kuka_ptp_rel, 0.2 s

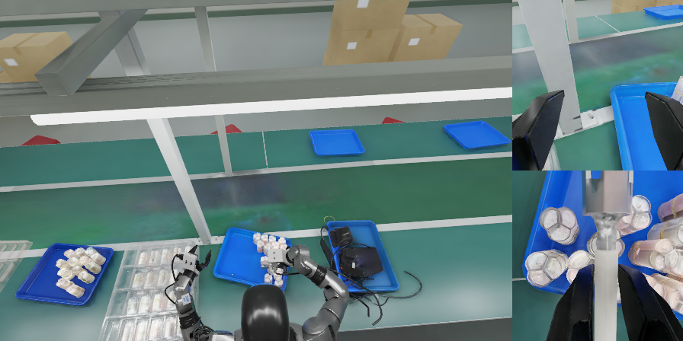R joints -58 -45 34 -16 -1 56 75, 286 -67 120, 9 45 -89, 100 -3 9, 16. L joints -17 34 32 -15 -20 38 -39, 345 243 178, 92 -35 -14, -36 -93 -2, 61. Camera -73 20 1116, 67 -2 -74, -6 -100 -3

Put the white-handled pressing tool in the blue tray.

R: PTP_REL {A1 -8.64, A2 14.47, A3 7.26, A4 4.19, A5 -4.14, A6 13.74, A7 -5.93}
R: GRIP(0.0)
L: PTP_REL {A1 0.05, A2 0.03, A3 0.04, A4 0.21, A5 0.03, A6 -0.25, A7 -0.13}
L: GRIP(59.6)
